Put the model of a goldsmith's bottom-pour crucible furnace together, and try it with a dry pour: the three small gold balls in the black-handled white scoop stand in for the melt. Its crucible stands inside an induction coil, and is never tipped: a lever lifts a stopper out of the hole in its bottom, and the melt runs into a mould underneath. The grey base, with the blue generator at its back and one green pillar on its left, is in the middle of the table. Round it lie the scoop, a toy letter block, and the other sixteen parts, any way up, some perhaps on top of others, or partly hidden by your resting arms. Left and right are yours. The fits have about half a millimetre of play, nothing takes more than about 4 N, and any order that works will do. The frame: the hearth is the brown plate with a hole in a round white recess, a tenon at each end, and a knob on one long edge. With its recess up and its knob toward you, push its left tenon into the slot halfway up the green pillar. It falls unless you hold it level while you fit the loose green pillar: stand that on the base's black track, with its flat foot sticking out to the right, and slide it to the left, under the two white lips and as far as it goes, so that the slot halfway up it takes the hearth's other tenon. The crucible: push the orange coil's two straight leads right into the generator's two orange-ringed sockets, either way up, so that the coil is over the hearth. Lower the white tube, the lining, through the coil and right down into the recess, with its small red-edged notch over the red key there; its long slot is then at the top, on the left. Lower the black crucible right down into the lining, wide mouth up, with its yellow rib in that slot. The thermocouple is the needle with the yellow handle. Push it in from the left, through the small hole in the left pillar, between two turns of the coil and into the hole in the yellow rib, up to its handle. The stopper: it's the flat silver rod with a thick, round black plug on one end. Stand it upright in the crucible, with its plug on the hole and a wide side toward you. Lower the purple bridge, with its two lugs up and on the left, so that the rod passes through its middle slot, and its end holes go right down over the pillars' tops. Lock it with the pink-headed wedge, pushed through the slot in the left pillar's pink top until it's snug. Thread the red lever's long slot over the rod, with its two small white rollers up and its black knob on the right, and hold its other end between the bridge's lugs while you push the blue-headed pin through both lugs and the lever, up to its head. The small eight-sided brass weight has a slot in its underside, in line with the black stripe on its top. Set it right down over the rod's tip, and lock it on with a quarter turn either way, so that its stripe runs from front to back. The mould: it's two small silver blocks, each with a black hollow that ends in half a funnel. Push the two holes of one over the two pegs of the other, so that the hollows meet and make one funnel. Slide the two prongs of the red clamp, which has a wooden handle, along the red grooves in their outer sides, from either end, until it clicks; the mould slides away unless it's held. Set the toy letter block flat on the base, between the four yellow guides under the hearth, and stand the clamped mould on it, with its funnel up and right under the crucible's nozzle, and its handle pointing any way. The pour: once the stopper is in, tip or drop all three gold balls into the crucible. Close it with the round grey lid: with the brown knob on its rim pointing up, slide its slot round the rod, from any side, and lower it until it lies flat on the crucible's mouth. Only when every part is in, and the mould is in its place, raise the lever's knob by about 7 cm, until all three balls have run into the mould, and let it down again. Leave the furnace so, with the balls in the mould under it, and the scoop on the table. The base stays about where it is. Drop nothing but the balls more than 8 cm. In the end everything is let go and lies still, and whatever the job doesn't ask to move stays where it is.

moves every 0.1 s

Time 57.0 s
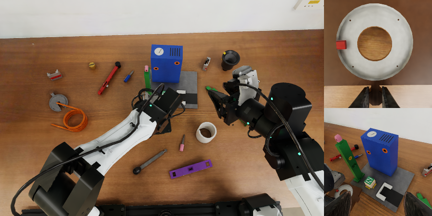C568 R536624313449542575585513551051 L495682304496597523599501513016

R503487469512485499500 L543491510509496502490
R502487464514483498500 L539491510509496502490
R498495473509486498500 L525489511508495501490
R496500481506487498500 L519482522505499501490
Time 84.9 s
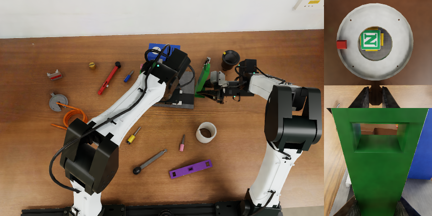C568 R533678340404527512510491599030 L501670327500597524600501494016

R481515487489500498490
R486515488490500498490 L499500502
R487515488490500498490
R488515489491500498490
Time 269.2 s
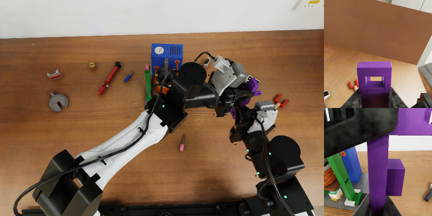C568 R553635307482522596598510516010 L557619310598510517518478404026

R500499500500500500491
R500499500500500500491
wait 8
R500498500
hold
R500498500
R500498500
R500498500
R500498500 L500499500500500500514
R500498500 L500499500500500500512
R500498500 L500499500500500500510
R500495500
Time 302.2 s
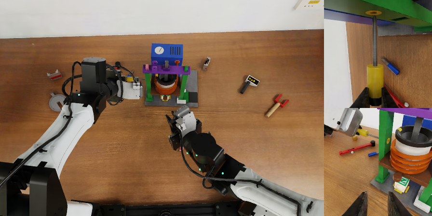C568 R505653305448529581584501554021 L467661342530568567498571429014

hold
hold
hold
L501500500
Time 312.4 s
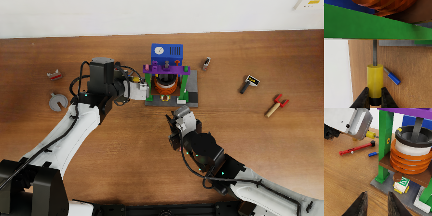C568 R505653305448529581584501554021 L473660341532567567497571430014

L497500499
L497500499
L497500499
L497500499
L497500499
L498500499
hold
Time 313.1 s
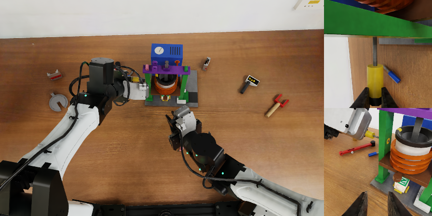C568 R505653305448529581584501554021 L472660341531567568497572430014

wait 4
L503501499
L506501499500501499490
L508501499
L509501499
L508502500
L507502500
L507502500
L508501500
L508502500
L508502500
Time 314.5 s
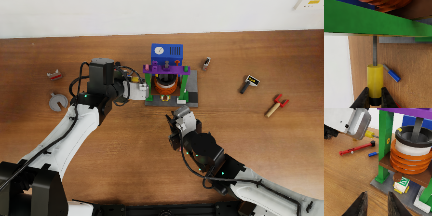C568 R505653305448529581584501554021 L472660341530567568497572430014

L507502500
L506502500
L505502500
L504501500
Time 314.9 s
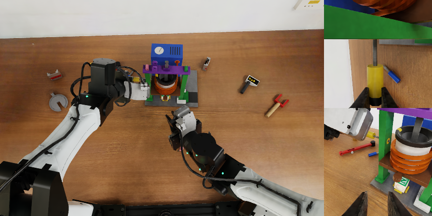C568 R505653305448529581584501554021 L473660341530567568498572430014

L503501500
L503501500
L503501500
L503501500
L503501500
L502501500
L502501500
L502501500
L502501500
L502501500
L502501500
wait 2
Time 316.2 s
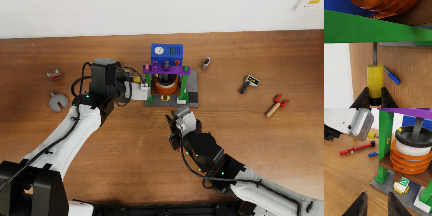C568 R505653305448529581584501554021 L473660341530567568498572431014

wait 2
L503501500
L506501500
L509501499499500499490
L509500499
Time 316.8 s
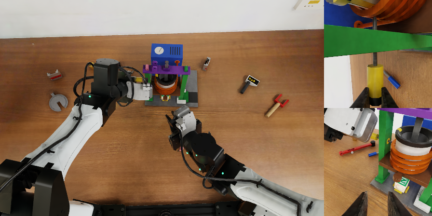C568 R505653305448529581584501554021 L475660341532566568498572430014

L508500499
L509499500
L510499500500501501490
L511499500
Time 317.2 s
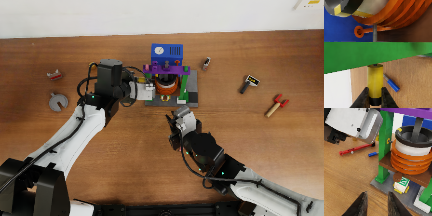C568 R505653305448529581584501554021 L478660341532566568499572430014

L509499500
L506499500
L504499500
L503499500
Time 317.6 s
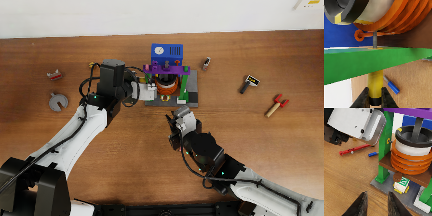C568 R505653305448529581584501554021 L479660341531566568499572430014

L503499500
L503499500
L502499500
L502499500
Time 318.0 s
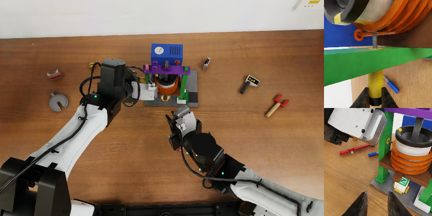C568 R505653305448529581584501554021 L479660341531567568499572430014

L502499500
L502499500
L502499500
L502499500
L502499500
L502499500
L501500500
L499500500500500500490
L500500500500500500522
L500500500500500500522
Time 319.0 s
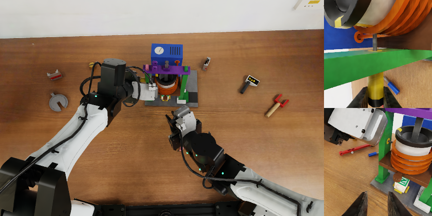C568 R505653305448529581584501554021 L481660340534566567497572430026

L498501500500499500517
L482504504500494503500
L482504504500494503500
L482504504500494503500
L484504504500494503500
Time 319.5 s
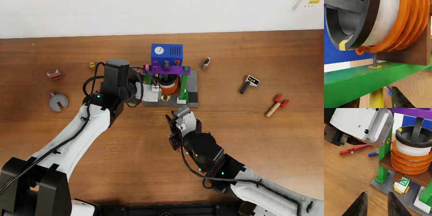C568 R505653305448529581584501554021 L483659340536566566496572430035

L486504503500495503500
L488504502500495503500
L491504501500496503500
L493503500499497502500
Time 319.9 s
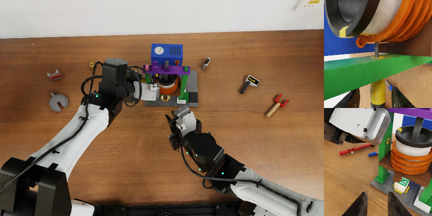C568 R505653305448529581584501554021 L481659341533566567497572430035

L496503500
L498503499
L499503499
L500503498
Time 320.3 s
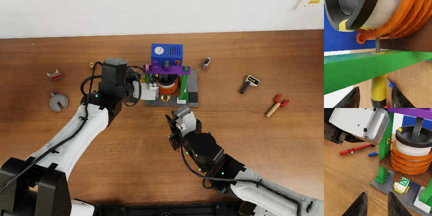C568 R505653305448529581584501554021 L480660341531567568498572431035

L500502498
L500502498
L500502499
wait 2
L499499497
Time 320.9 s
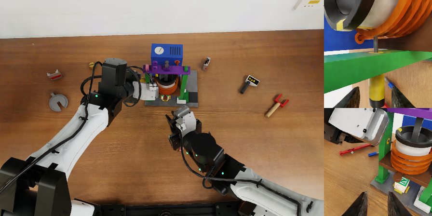C568 R505653305448529581584501554021 L480660341531567567498571430035

L497496495
L493488489
L490479483
L487471484501497497500
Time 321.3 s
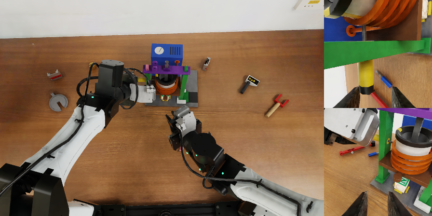C568 R505653305448529581584501554021 L477661338529570565498568427035

L487468489501495495500
L486476500497490492506
L486479510495485489506
L485476519495482486500
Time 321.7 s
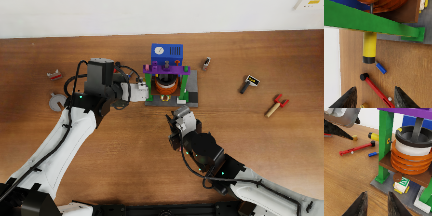C568 R505653305448529581584501554021 L470655335525573563509563423040

L485479523494480486500
L483487521492479486500
L484489521492479486500
L483493521493479486500
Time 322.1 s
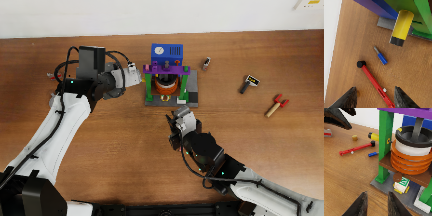C568 R505653305448529581584501554021 L463654340520578560532552421040

L483496522493478486500
L483506521492479485500
L483511521492479485500
L483515520492479484500
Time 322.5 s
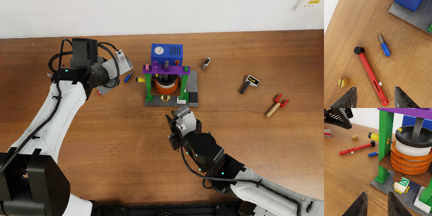C568 R505653305448529581584501554021 L456659345516582555554539426040

L484516519492480484500
L484516518493480483500
L484516518493480484500
L484517517493480484500
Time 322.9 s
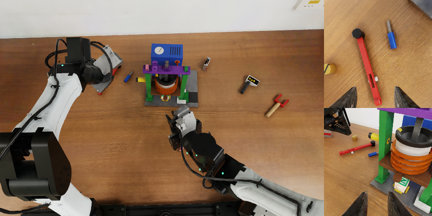C568 R505653305448529581584501554021 L448667348515585550573524436040

L485517517493480484500
L486518516493481484500
L487516515494483486500
L492510513496487488500
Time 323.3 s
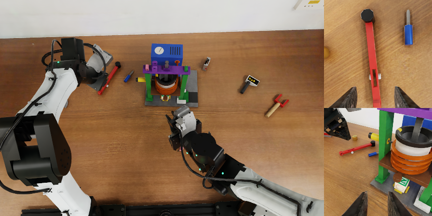C568 R505653305448529581584501554021 L442676351516588544587509451040

L498507513498490491500
L502505514500494493500
L503505514501495494500
L503505514502496495500
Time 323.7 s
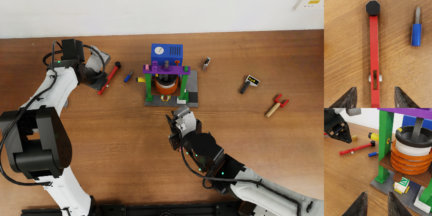C568 R505653305448529581584501554021 L441680352517589542590503457040

L502502514502497496500
L503501513502498497500
L505501514503499497500
L506501514503500497500
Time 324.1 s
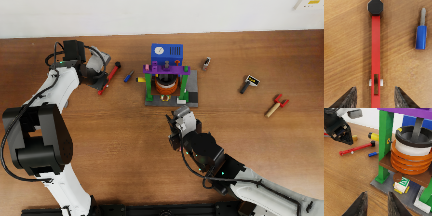C568 R505653305448529581584501554021 L441682353517589542591502459040

L507500513503500497500
L507498512503501498500
L506495511503500498500
L505494511503500498500
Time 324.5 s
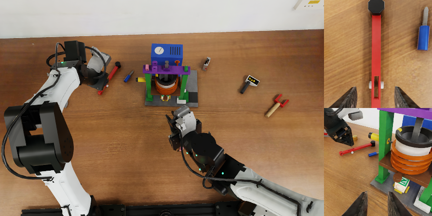C568 R505653305448529581584501554021 L441684354517589542591502459040

L505494511503500498500
L505494511503501498500
L505494510503501498500
L505496507503501498500
L504497505
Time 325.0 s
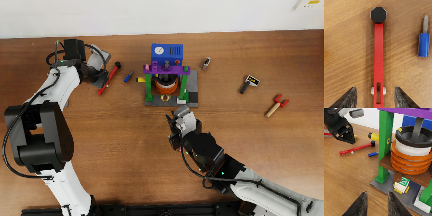C568 R505653305448529581584501554021 L441683356518588544591502459040

L503499502
L503500501
L502500501
hold
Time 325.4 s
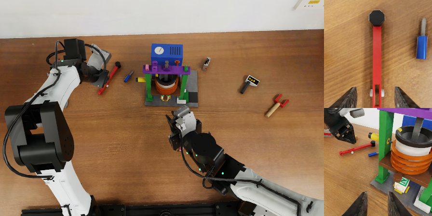C568 R505653305448529581584501554021 L442683356519588544591501459040

hold
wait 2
L501504502
L503508505
L504515508
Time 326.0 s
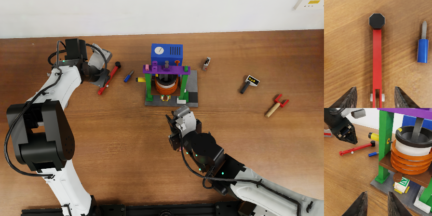C568 R505653305448529581584501554021 L442684358519587545591501458041

L505518508
L504518508
L503513506
L501510505
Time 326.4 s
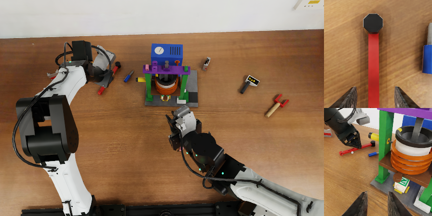C568 R505653305448529581584501554021 L444689360520587544591500458041

L500508504
L500508504
L500508504
L500508503
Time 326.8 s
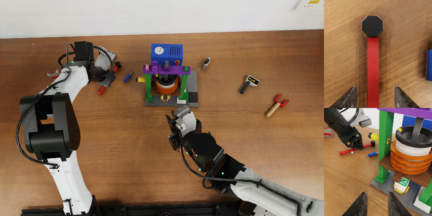C568 R505653305448529581584501554021 L445692362520587545591500458041

L499507503
L498506502
L498504501
L498502500
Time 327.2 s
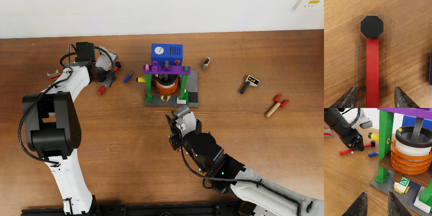C568 R505653305448529581584501554021 L445693362521587545591500458041

L498501500
L498501500
L497501500
L497501500
L497501500500500501460
L498501500500500501460
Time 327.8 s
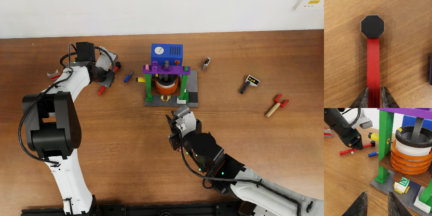C568 R505653305448529581584501554021 L445694362520587545591500458013

L498501500500500501484
L498501500500500500489
L499501500500500500489
L499501500500500500489
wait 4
R498497503497499501531 L499495499
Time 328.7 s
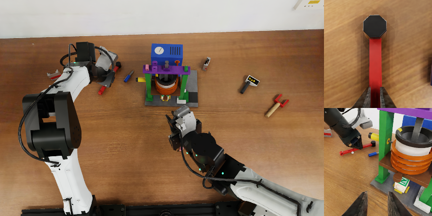C568 R505653305448530580584500554029 L445694363520587545591501458012

R497494506494498501531 L499489499
R493484510488496505515 L500476499501502500490
R492472514484496509500 L501463500504503501490
R493462511481495513500 L505452501511508501490
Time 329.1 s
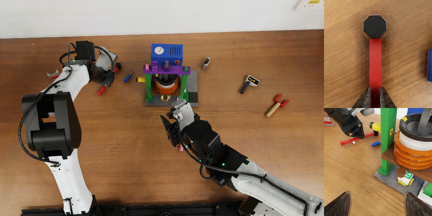C568 R504653307447544573583508556052 L445693361520588542591500458012

R494456507480495515500 L509441503517512502490
R497454500480495516500 L513433500522517503490
R499453496480496517500 L517436494523519503490
R502453492479497517500 L520444487522521503490
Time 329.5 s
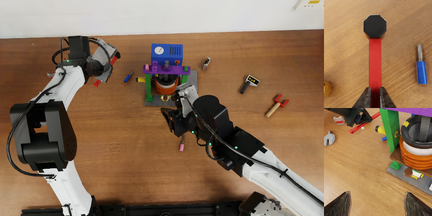C568 R504644308442555560580526553052 L446679364521580556586512450012

R503453490478497517500 L522450483520521504490
R500455492478498515500 L523452480520522504490
R496458494478498514500 L524451479521522505490
R493464498477498512500 L524451477522522506490
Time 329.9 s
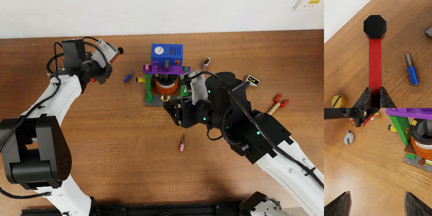C568 R505630305434562543575550543052 L450666361529567568574530440012

R494473500475499510500 L525452475522521506490
R495475500475499510500 L525454473522521507490
R496472499475500510500 L524456471522520508490
R497471498476501510500 L523458469522520508490
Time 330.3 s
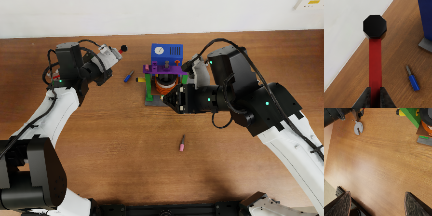C568 R505623305431568524572564526052 L454654357535553577561549438012

R497470498476501511500 L523460468522519509490
R498471498476502511500 L523462466522519509490
R498472498476503511500 L523464465522519510490
R491482498481502510500 L523466463522518510490
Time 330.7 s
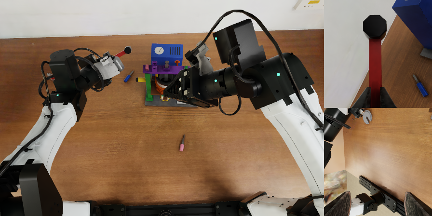C568 R504615304426567509568573507052 L458644350542539582546568443012

R485491499485501508500 L523468462522518510490
R485501499490501505500 L523470460522517511490
R486506499493501503500 L522472459522516511490
R489504498496500502500 L521475458523516512490
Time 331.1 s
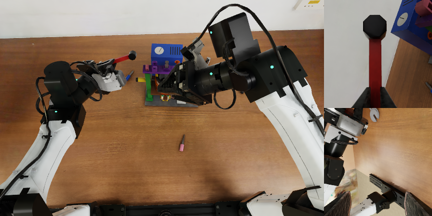C568 R500613305423564506564577500052 L463634341549525583532584456012

R494507496495500501500 L521477457523515512490
R498508497495500500500 L520481456522515512490
R498508497496500500500 L520482455522514512490
R498508497496499500500 L519484455522513513490
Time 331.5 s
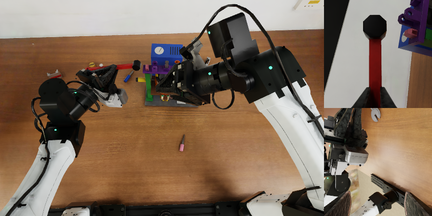C568 R500613305423563506563577499052 L466627331556511582517595475012

R498508497496499500500 L519486455523513513490
R499507497496499500500 L518489455522512513490
R499506498 L517493458520511512490
R499504499 L515496465516509509490
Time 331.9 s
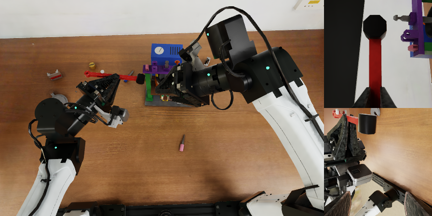C568 R499614304423563504563578498052 L470622321562500578504600497012

R500503499 L513498469513508508490
L511501472511507507490
L510501473511506507490
L510501476509506506490
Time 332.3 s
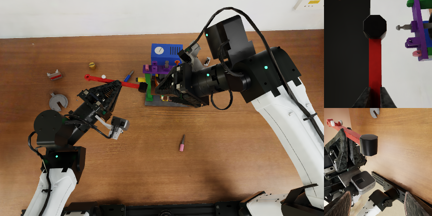C568 R499615304423563503563577497052 L472621315565495576497600509012

L509502478508505505490
L508502481506505504490
L508503482505505503490
L508503481506505504490
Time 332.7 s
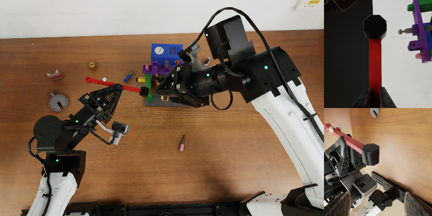C568 R499615304423563503563577497052 L473620313567493574495599515012

L507504480506504504490
L507503482505504503490
L506503485503504502490
L506504488502503502490
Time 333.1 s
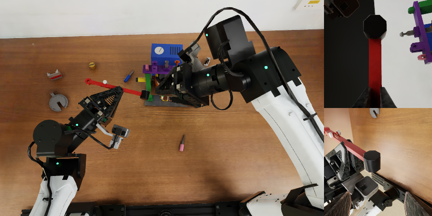C568 R499615304423563503563577497052 L473620311568491573493598519012

L505505489501503501490
L505505489501503501490
L505505489
L504503491
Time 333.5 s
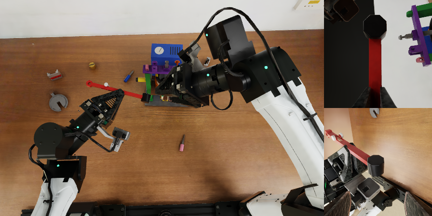C568 R499615304423563503563577497052 L474621309569491572492598520012

L503501495
L501501498
L501502499
hold
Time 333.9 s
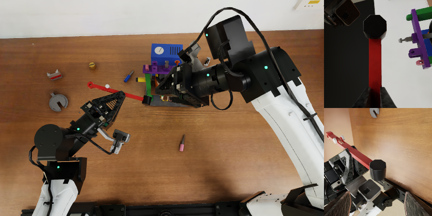C568 R499615304423563503563577497052 L475621308570491571492598520012

hold
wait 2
R496503501
R492507501
R485512500
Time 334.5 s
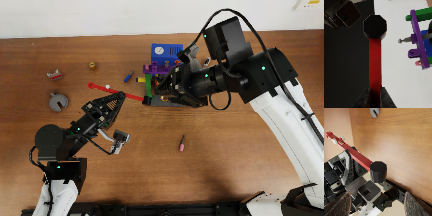C568 R498616304422563503563578498052 L475621308570491571492598520012

R482514500500501500500
R484514500
R489511501500503499500
R492508501500504499500
